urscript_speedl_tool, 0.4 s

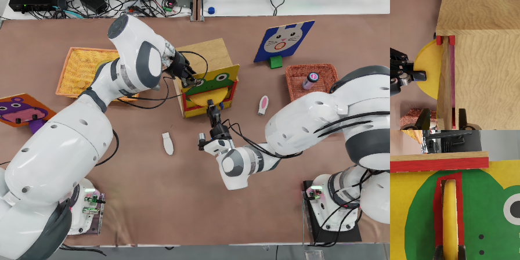R 56 846 435, -26 -1 97, 0 -100 0, 15. L -7 719 476, 50 85 14, -26 0 97, 30. Camera 1034, -1 94 35, 100 1 0

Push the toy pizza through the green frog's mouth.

speedl(in_tool([0.000, -0.001, 0.034, 0.00, 0.00, 0.00]), a=5) # right
rq_move(254) # right
speedl(in_tool([0.000, 0.000, 0.000, 0.00, 0.00, 0.00]), a=5) # left
rq_move(164) # left
